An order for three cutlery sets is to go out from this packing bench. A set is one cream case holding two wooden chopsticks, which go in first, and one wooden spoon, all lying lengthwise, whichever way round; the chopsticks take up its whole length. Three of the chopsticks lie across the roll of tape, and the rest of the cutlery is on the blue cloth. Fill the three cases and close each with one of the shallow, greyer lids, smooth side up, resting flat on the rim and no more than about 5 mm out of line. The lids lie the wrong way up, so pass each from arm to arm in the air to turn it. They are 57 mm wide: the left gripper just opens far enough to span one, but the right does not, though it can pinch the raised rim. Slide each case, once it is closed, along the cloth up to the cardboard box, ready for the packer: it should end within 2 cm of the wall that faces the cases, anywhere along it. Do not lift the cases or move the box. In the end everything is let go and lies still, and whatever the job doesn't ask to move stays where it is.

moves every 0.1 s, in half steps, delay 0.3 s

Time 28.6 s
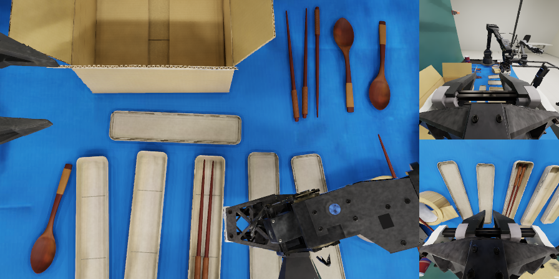C578 R528651250493600494400493498016 L457597278600503493493493400061

R552482506497492506500
R554486504498492504500
R566486508498490504500
R578484507498488504500
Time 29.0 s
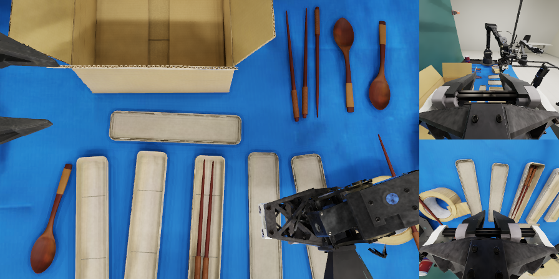C578 R539648252490599493401490494016 L457597278600503493493493400061

R554490504498492504500
R556492504498492502500
R566490508500492502500
R577488509498490504500
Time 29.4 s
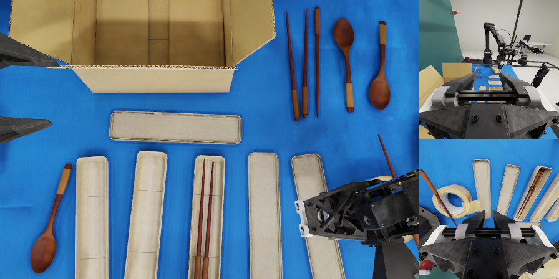C578 R550646253488599491401487490016 L457597278600503493493493400061

R556494506500492502500
R556494506500492500500
R563494509500492500500
R570492508500492502500
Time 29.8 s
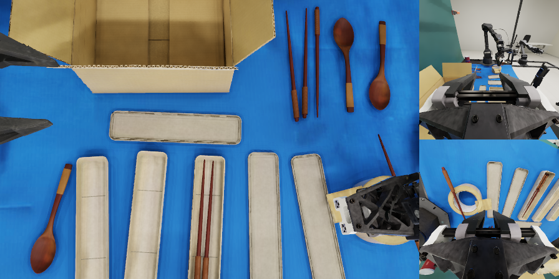C578 R561643255486598489402484486016 L457597278600503493493493400061

R558494507500494500500
R545508507500494498500
R538518506
R532520504500496498500
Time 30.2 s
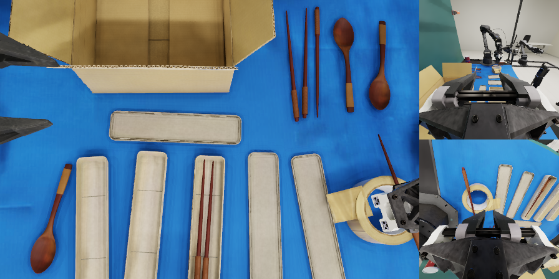C578 R572641256484598487404482481016 L457597278600503493493493400061

R528518503
R522516503
R518516502
R516516502502498498500
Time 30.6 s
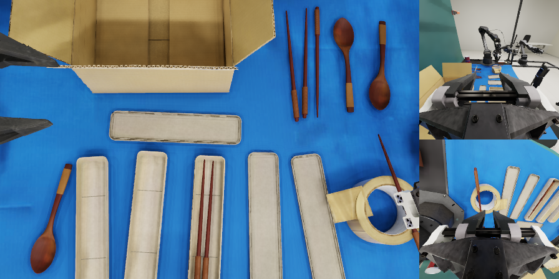C578 R578643257484598486404481479016 L457597278600503493493493400061

R514514502
R516512502
R512510501
R506510501
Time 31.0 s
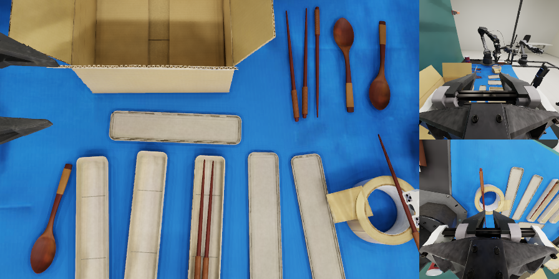C578 R581644257483598486404480478016 L457597278600503493493493400061

R504510500
R500508500
R500506500
R500506500
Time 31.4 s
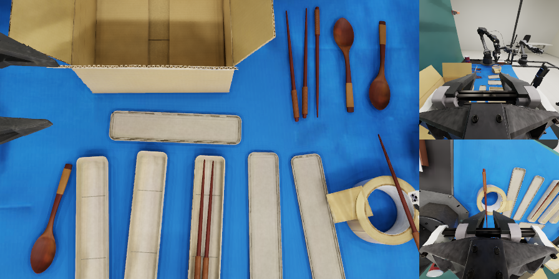C578 R582645257483598486405480478016 L457597278600503493493493400061

R500506500
hold
hold
hold
hold
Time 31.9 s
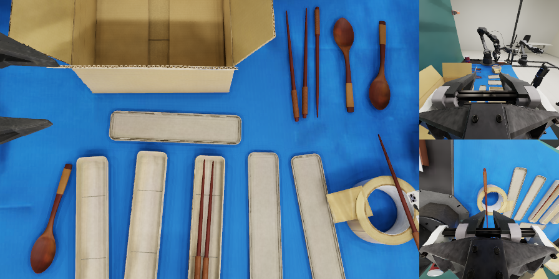C578 R582645257484598487404481478016 L457597278600503493493493400061

hold
R500526500507498489500
R502552498512498479500
R502554500512500479500
R502544500510500485500
R502536500508498487500
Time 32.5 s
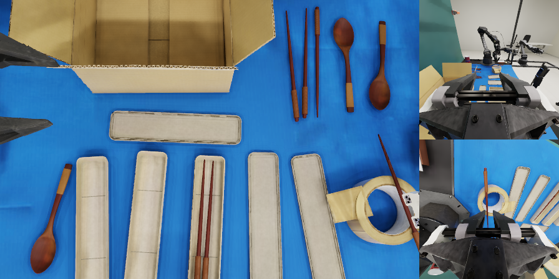C578 R582649257490599491403488477016 L457597278600503493493493400061

R502534500507498489500
R502522500505498493500
R502508500
hold
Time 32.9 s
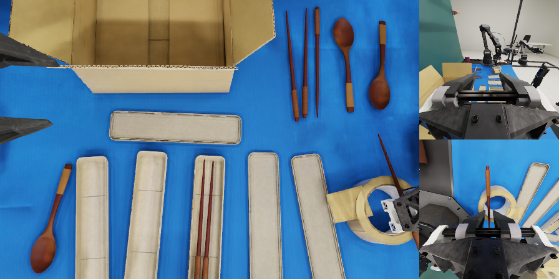C578 R582657257499600497403499477016 L457597278600503493493493400061

hold
R500498500500498500484
R502500500500498500484
R500498500500498500495
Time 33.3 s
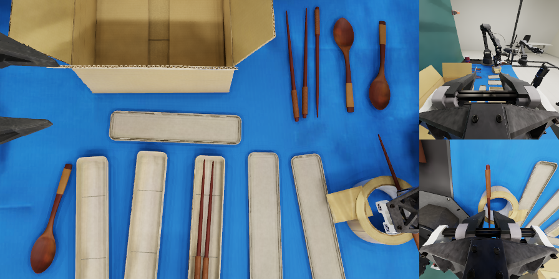C578 R582658257501600498403500477016 L457597278600503493493493400061

hold
hold
hold
hold
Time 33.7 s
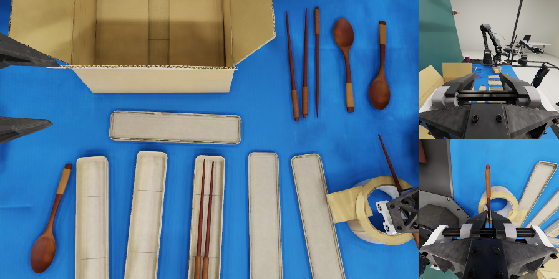C578 R583658257501600498403500477004 L457597278600503493493493400061

hold
R482462496498502502497
R464426496498504504497
R438438493496508504497
R420470495498510502497
R410492494498510502497
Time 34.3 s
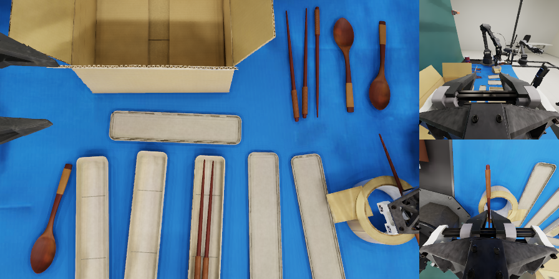C578 R581653257501600497403500476004 L457597278600503493493493400061

R436498495498508502497
R434498494498508504497
R426500492498508504497
R412502492496510504497
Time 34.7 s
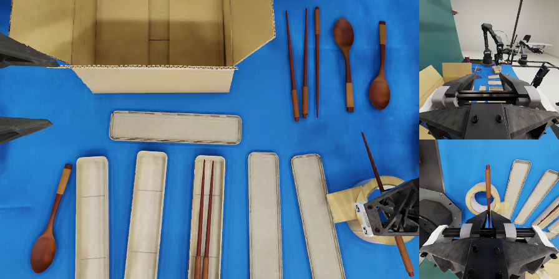C578 R569649256501600497402500480004 L457597278600503493493493400061

R436500497498508502497
R434498496498508502497
R424498493498508504497
R410498494498510504497
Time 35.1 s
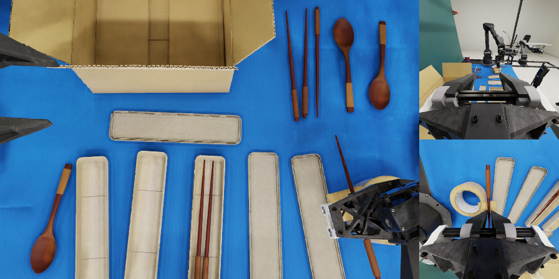C578 R558650255500600496401499484004 L457597278600503493493493400061

R436498499498508504497
R434496498498508504497
R424498495496508504497
R410498494496510504497
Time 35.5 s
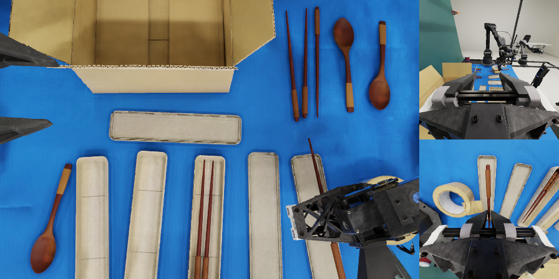C578 R546651254499600495401499487004 L457597278600503493493493400061

R436494499498508504497
R436494499498508504497
R426494498498508504497
R412494496498510504497
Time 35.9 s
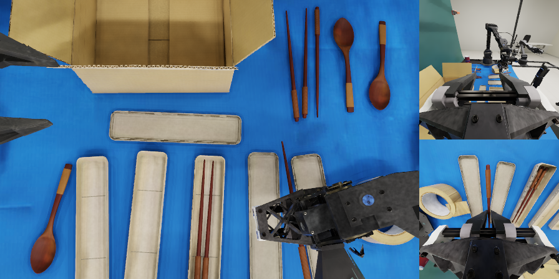C578 R535653252499600494400498491004 L457597278600503493493493400061

R436492499498508504497
R434492498498508504497
R424490497496510504497
R410492496495512506497
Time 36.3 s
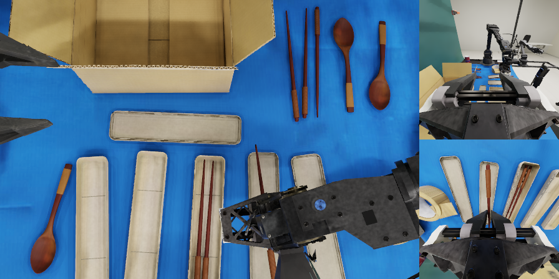C578 R523654251499600494400498493004 L457597278600503493493493400061

R434488500497510506497
R434488500497510506497
R424488497497510506497
R410486498497512506497
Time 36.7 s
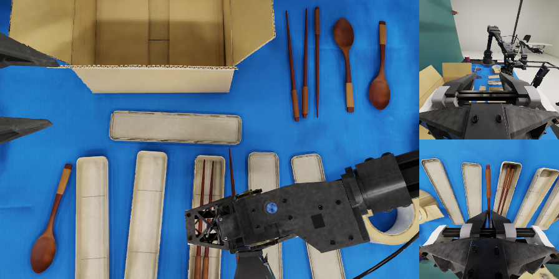C578 R512655250498600493400498496004 L457597278600503493493493400061

R435484503498510504497
R433480502495510506497
R424482499495512506497
R418482499495512507497
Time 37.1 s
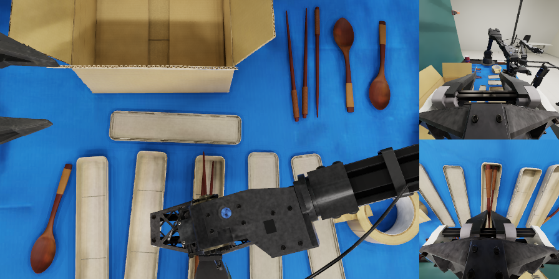C578 R501657248498600493400498500004 L457597278600503493493493400061

R435480503497510506497
R447486504497508506497
R455490503497508506497
R459492503497508508497
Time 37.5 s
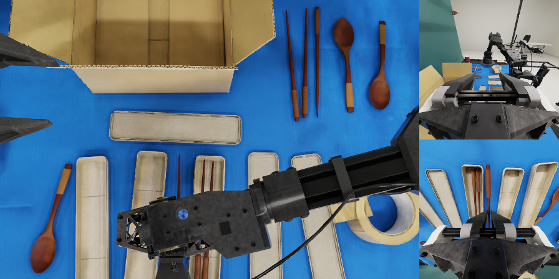C578 R490658247498600492400498503004 L457597278600503493493493400061

R465490504497506508497
R469486505497506506497
R471482507497506506497
R473478505497506508497
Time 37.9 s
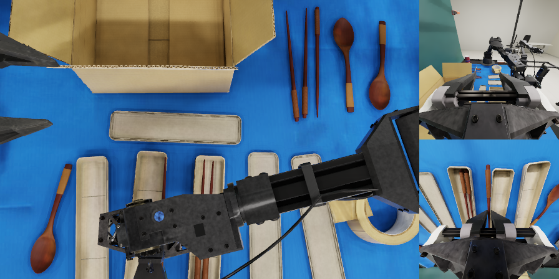C578 R485662247498600492400498505004 L457597278600503493493493400061

R473478505497506508497
R475478505497506508497
R477476505497506506497
R483474506497506506497
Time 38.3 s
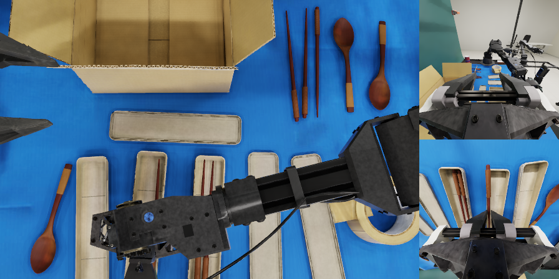C578 R482664246497600492400498505004 L457597278600503493493493400061

R485470506497506508497
R487468507497506508497
R487468507497504508497
R489468509497504506497
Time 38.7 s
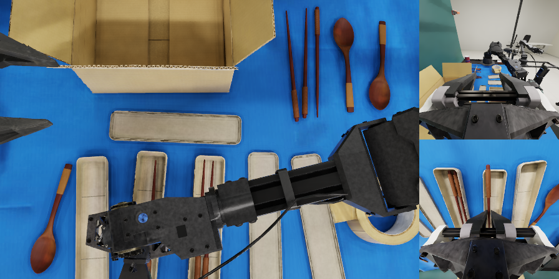C578 R480665246498600492400498506004 L457597278600503493493493400061

R489468507497504506497
R489468505499504508497
R492474503499504506497
R494476499
R496482500
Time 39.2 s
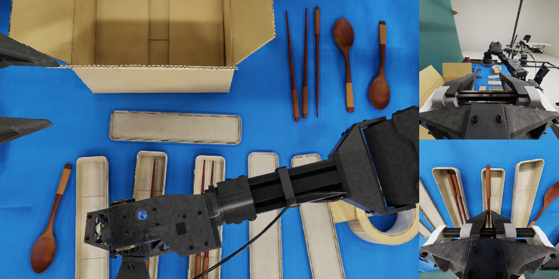C578 R480664247497600491400498508004 L457597278600503493493493400061

R498486500
R498492500
hold
hold
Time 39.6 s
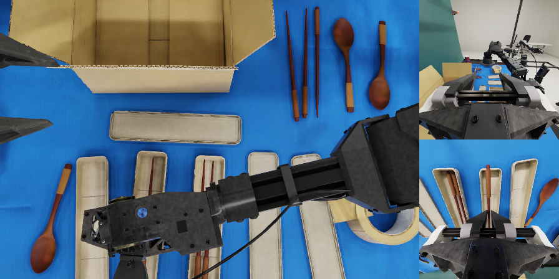C578 R479662247495599491400496508004 L457597278600503493493493400061

hold
R502520500500500498497
R504540500501502494497
R504544502501500494497
R506548503501500492497
R505542513501500492497
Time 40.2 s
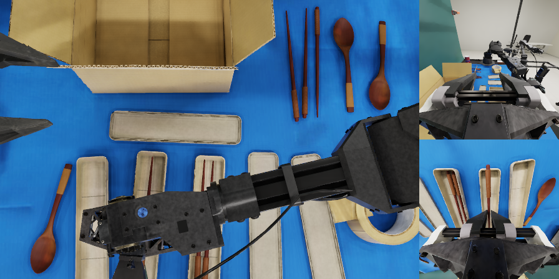C578 R479661247494599491401495509004 L457597278600503493493493400061

R507536523501500490497
R506530521501500492497
R507532513501498494497
R506540503507498495497
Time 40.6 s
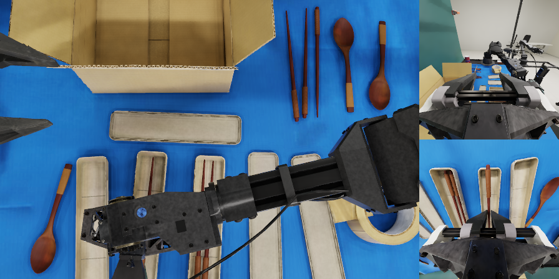C578 R479663248495600491401496510004 L457597278600503493493493400061

R508550499515498496497
R511548495513498493497
R509538489507496495497
R510534487503496494497
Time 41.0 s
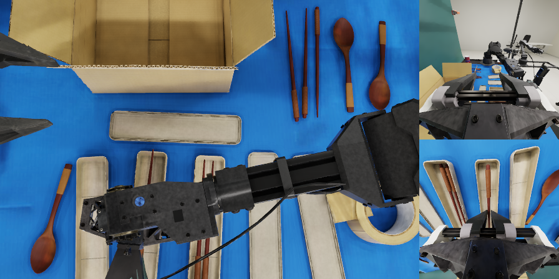C578 R478664251495600495401496511004 L457597278600503493493493400061

R506532485
R506532487
R507530489
R509528491502498496514
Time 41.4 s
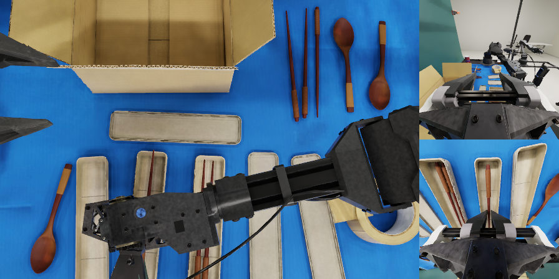C578 R478666250495600497401495510004 L457597278600503493493493400061

R509528495502500496507
R509528493
R511528493501498494500
R511526493
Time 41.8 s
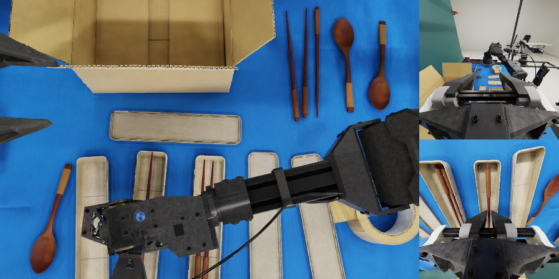C578 R478666250494600497401495510013 L457597278600503493493493400061

R509522495
R504512498
R504510500
R502506500
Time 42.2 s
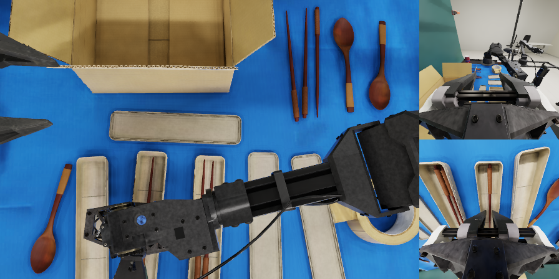C578 R479668249496600497401496510011 L457597278600503493493493400061

R498472500500500504500
R498444500499500506500
R515416512499500508505
R530394522499500508505
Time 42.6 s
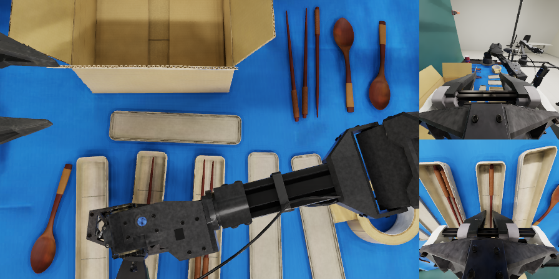C578 R479669249497600497400497510011 L457597278600503493493493400061

R547412532499498510500
R559442543501498508500
R567466548
R542474539
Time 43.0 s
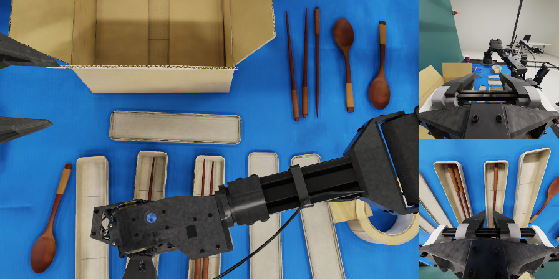C578 R485659250496600497400496509015 L457597278600503493493493400061

R542474539
R555478545
R565474550
R542476539
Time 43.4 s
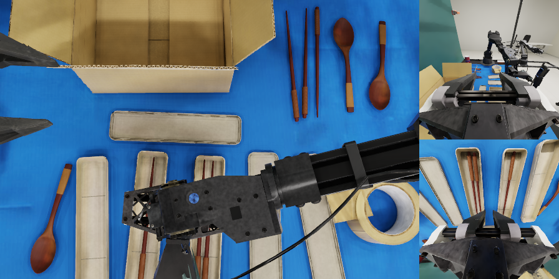C578 R495657255495600498400495508015 L457597278600503493493493400061

R544482539502500504500
R556484541
R567482548
R544484539
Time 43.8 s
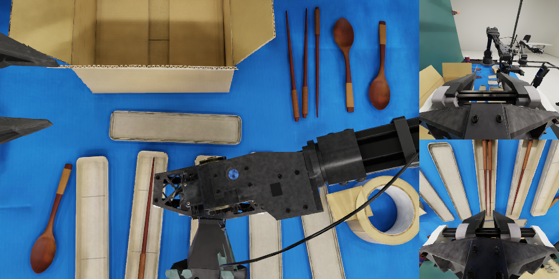C578 R505655261494600498400495508015 L457597278600503493493493400061

R546486539502500504500
R557488543
R567486548
R546490539
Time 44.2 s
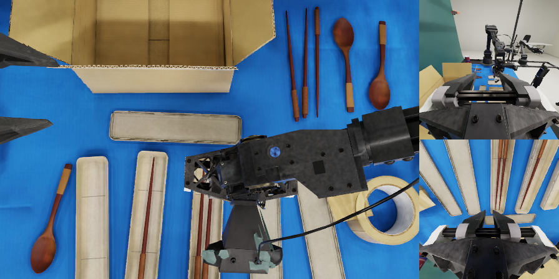C578 R515654267493600498400494507015 L457597278600503493493493400061

R548494538502500500500
R558494539
R569492544
R548496538502500502500
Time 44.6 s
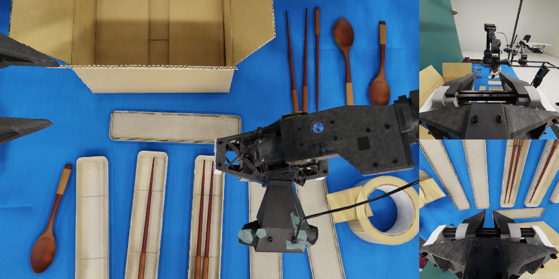C578 R525652273492600498401493507015 L457597278600503493493493400061

R550496538
R560498539
R569496546504500500500
R548500536
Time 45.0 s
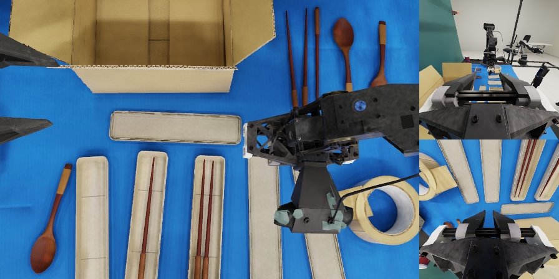C578 R535651278491600499401492506015 L457597278600503493493493400061

R544500541
R548500554
R559500565
R543504547
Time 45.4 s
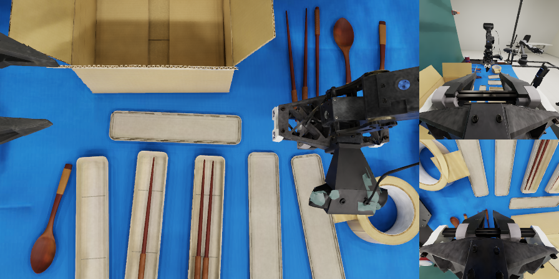C578 R544649284490600500401491505015 L457597278600503493493493400061

R531506550502500498500
R525508563
R529506584
R521506561
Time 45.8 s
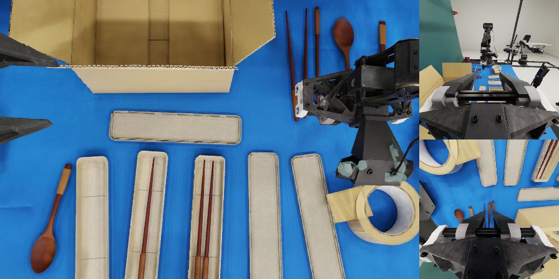C578 R551648292490599500401490504015 L457597278600503493493493400061

R513506558
R505508563500498498500
R503508575
R498506566
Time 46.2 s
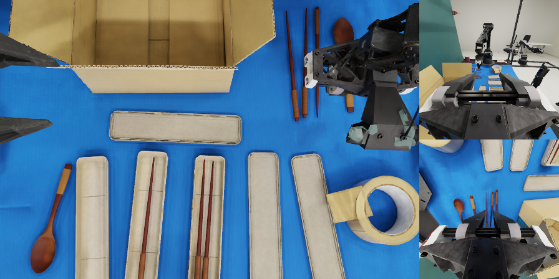C578 R555648303490599501401490503015 L457597278600503493493493400061

R496512552
R495520542
R496522538
R494520534
